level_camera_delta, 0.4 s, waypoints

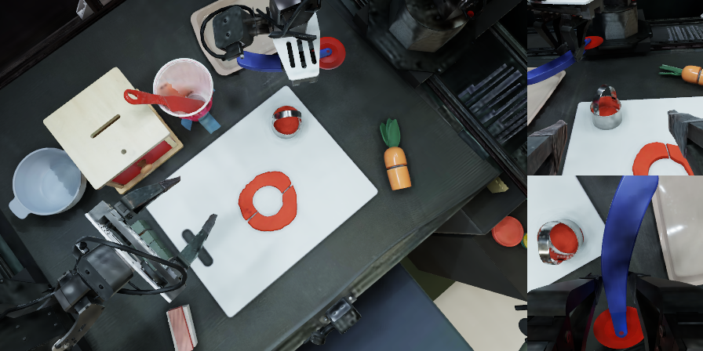R 53 577 272, 0 100 -1, -15 1 99, 23. L -95 492 31, 70 15 69, 70 5 -72, 62. Camera 693, 0 99 13, 100 0 0

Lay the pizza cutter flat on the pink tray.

R484505534501556499477 L500500500500500500500
